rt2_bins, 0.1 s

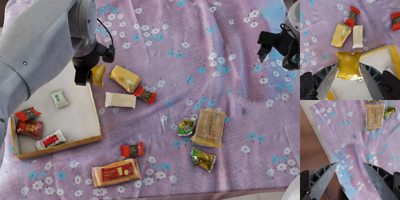R 294 -444 157, 0 0 -100, 71 71 0, 66. L 509 -20 99, 4 -2 -100, -84 54 -5, 50. Camera 100 2 825, 34 -17 -93, -44 -90 0

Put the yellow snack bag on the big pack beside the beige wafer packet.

0 128 128 128 128 128 128 53 126 118 126 128 127 114 112
